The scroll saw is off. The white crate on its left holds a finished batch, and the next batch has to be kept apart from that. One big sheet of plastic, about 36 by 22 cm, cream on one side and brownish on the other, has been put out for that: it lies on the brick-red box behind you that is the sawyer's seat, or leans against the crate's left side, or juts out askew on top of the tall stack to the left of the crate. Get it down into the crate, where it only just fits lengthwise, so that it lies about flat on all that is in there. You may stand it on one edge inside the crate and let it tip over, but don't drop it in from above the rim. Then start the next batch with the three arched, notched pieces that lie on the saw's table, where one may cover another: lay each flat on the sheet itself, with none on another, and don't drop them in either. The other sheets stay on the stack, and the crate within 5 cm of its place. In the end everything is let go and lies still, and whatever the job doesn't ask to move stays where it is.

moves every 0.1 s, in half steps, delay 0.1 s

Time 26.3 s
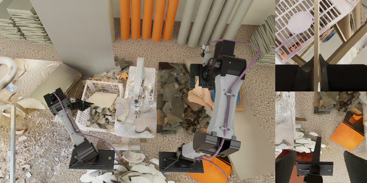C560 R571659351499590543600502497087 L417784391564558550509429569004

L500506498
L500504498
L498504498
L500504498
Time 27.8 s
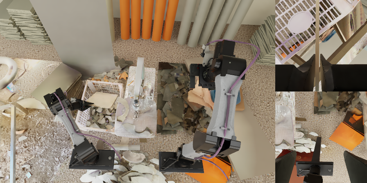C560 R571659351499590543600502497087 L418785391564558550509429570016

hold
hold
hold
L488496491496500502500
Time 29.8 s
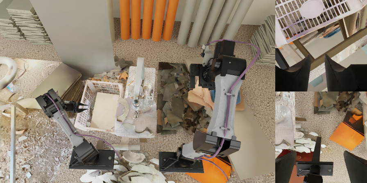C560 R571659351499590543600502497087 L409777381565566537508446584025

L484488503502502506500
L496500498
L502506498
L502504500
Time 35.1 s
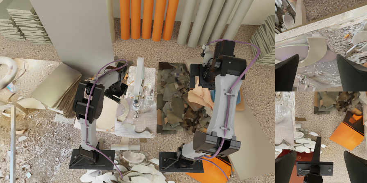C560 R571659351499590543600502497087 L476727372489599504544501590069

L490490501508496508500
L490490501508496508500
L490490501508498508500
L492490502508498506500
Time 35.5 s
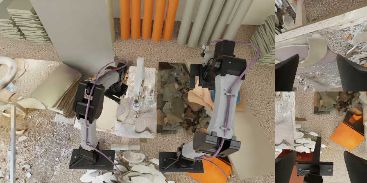C560 R571659351499590543600502497087 L475728371487599504543502590069

L494488504506498504500
L496488504
L498492504
L500496502
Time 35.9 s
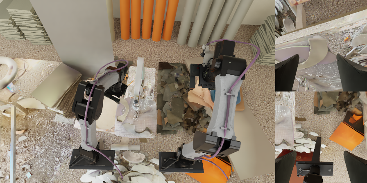C560 R571659351499590543600502497087 L474727372485599507543501591069

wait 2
L502506500500502498500
L500516500
L500520498
L498522494
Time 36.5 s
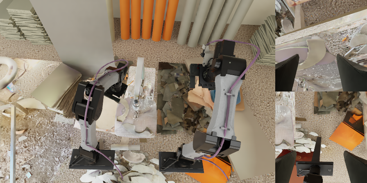C560 R571659351499590543600502497087 L474727372485599508543499591069

L498520496
L500520496
L498522494
L498526494
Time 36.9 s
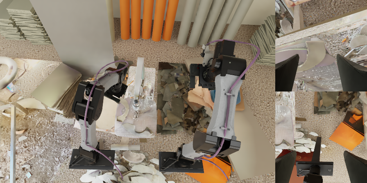C560 R571659351499590543600502497087 L475728373485599509543498590069

L498530492494504500500
L498534492494504500500
L497534490494504502500
L497530490492504502500
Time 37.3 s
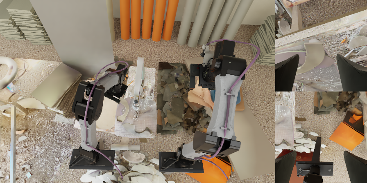C560 R571659351499590543600502497087 L475730373486598510542496590069

L497526490492504502500
L497524490492504502500
L497524490492504502500
L497524490492504502500
L498524492492502502500
L498520492494502500500
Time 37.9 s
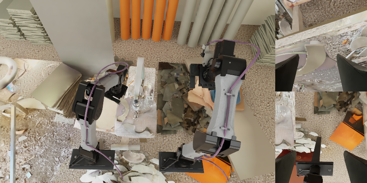C560 R571659351499590543600502497087 L475731372485598509543498590069

L500510496
L500504498
L500504496
L500504496
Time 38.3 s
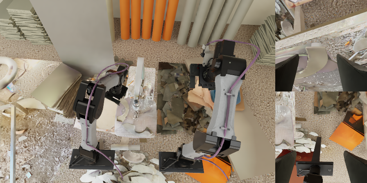C560 R571659351499590543600502497087 L474733372485599508544499590069

L502504496498500500460
L502504496498498500460
L502502502500496500460
L504498506502496498461
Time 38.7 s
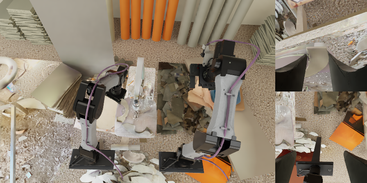C560 R571659351499590543600502497087 L474733371485599507546501589039

L502498506502496498461
L502498506502496498461
L504498506
L504498506
L504498506
L504498506
L504498504
L502498504
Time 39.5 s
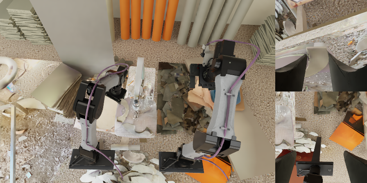C560 R571659351499590543600502497087 L474733371485599507546501589039

L502498504
L502498504
L502498504
L498476504
L492454504498502498490
L463452510494510494490
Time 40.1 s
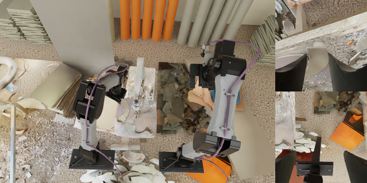C560 R571659351499590543600502497087 L474733370485599506545501589039

L438452524495516488490
L422458525493524486490
L425480522493534486490
L431504522493542486490
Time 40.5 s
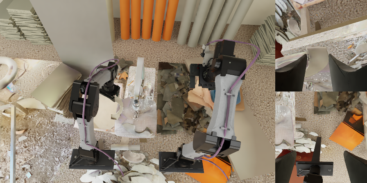C560 R571659351499590543600502497087 L464729373491600501546503589039

L433524518493544486490
L443542519495546488490
L455550523501548490490
L463556522500548492490
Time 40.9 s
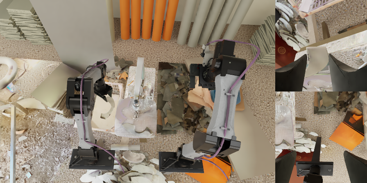C560 R571659351499590543600502497087 L453736375498600497559504581039

L475534515500538494490
L479538515502534496490
L483546521506534498490
L483564519504538500490
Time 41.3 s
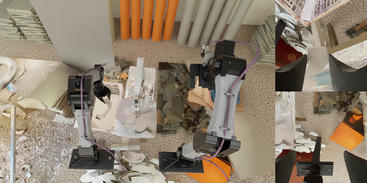C560 R571659351499590543600502497087 L450745377501600498571501570039

L484546507500530500490
L482546507500530502490
L479552513506532502490
L477570513504534502490
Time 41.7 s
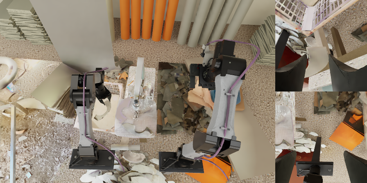C560 R571659351499590543600502497087 L448756379501600499580500560039

L482550501500528502490
L480552499500530502490
L477556511506532502490
L474572506504536502490
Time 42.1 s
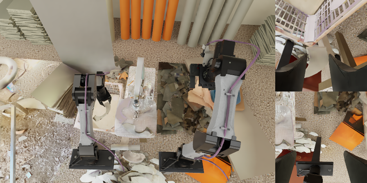C560 R571659351499590543600502497087 L447767381501600502587498550039

L478552497500528502490
L476550501502530502490
L475552515508532502490
L473570512508536504490
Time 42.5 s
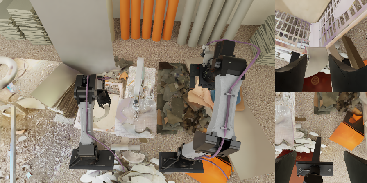C560 R571659351499590543600502497087 L444778381501600505592497539039

L478552505502528504490
L477550509504530504490
L475552523512532505490
L471566524514536505490
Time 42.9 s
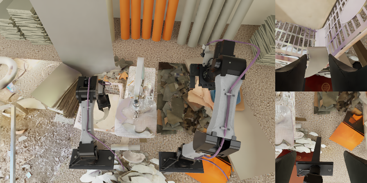C560 R571659351499590543600502497087 L442790381501600507596497527039

L476548507506528504490
L480550503504528506490
L483556513510530509490
L483572513511532511490
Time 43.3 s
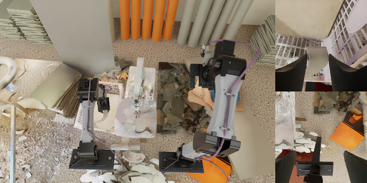C560 R571659351499590543600502497087 L440801381500599512599498515039

L486552503504526508490
L492552498503524510490
L497556512509522513490
L499570510511522517490
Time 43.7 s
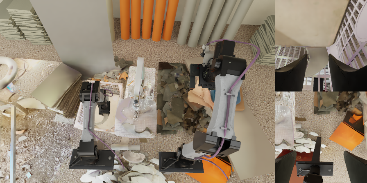C560 R571659351499590543600502497087 L439812380500599516600499505039

L500550500503520514490
L502552496501516514490
L501550512507512514490
L503552516509510515490
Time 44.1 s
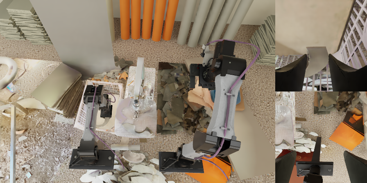C560 R571659351499590543600502497087 L440823378497598519600503499039

L504548504503510514490
L500530506501508512490
L495520516503506510490
L495516522506504508490
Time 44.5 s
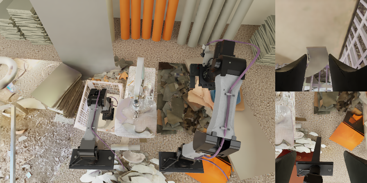C560 R571659351499590543600502497087 L442832376494598520600507496039

L495518522506504506490
L495518514502506506490
L495516512502506506490
L497512514502506506490
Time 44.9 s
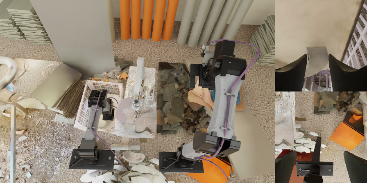C560 R571659351499590543600502497087 L441836377493597522600508496039

L497510514502506506490
L497512514502506506490
L495506514502506506490
L495502512502504506490
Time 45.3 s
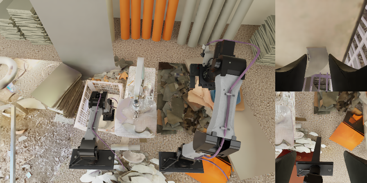C560 R571659351499590543600502497087 L442838377493597522600508496039

L495496514502504506490
L495496516502504506490
L495496516502506506490
L495496516502506506490
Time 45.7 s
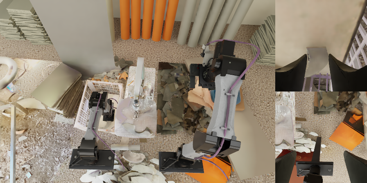C560 R571659351499590543600502497087 L441839377493597522600508496039

L497496510500504506490
L498496504
hold
hold
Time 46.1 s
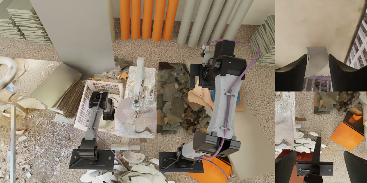C560 R571659351499590543600502497087 L441838379491597523599510495039

hold
hold
L500498502502500498514
L500498502502500498514
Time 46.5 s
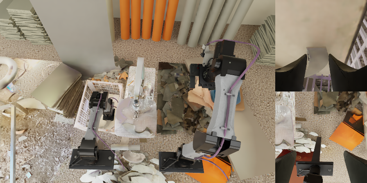C560 R571659351499590543600502497087 L441838379491597523599511494039

L500500500500500498513
L500500500
hold
hold
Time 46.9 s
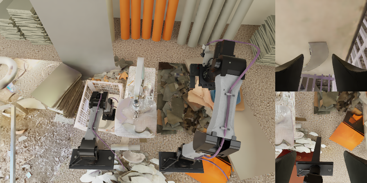C560 R571659351499590543600502497087 L441838379491597523599511494052

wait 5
L503460522
L501420544
L480386535498498492500
L460364540505496482500
L433372508506494470500
